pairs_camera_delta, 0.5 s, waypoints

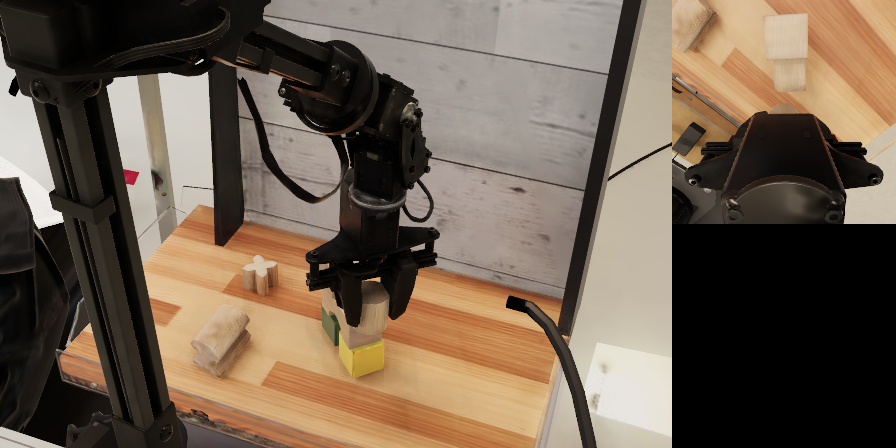R 26 58 667, -3 81 59, 94 -18 29, 27. Camera 541, 0 -80 -60

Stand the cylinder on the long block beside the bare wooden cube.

position x=-7 y=-11 z=+30 rotation rx=+1.3 ry=-2.0 rz=-2.4 grip=-11
